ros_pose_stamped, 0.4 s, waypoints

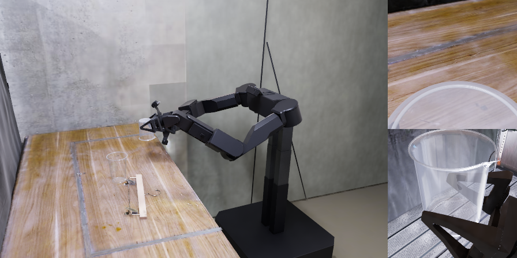R 740 -58 156, 73 63 27, -66 75 1, 99. L 832 11 198, 84 -46 -27, -48 -88 1, 68. Base. Camera 1255 1649 790, -36 -87 -34, -92 39 0
right_pose: {position: {x: 0.7397, y: -0.0578, z: 0.1560}, orientation: {x: -0.209, y: 0.569, z: 0.284, w: 0.743}}
right_gripper: {position: 0.0991}
left_pose: {position: {x: 0.8323, y: 0.0108, z: 0.1983}, orientation: {x: 0.774, y: -0.193, z: 0.583, w: 0.152}}
left_gripper: {position: 0.0679}
base: {forward: 0.0000, left: 0.0000, turn_left: 0.000}

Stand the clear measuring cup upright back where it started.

right_pose: {position: {x: 0.7427, y: -0.0541, z: 0.1541}, orientation: {x: -0.209, y: 0.570, z: 0.286, w: 0.742}}
right_gripper: {position: 0.1000}
left_pose: {position: {x: 0.8082, y: -0.0145, z: 0.2128}, orientation: {x: 0.754, y: -0.248, z: 0.576, w: 0.196}}
left_gripper: {position: 0.0276}
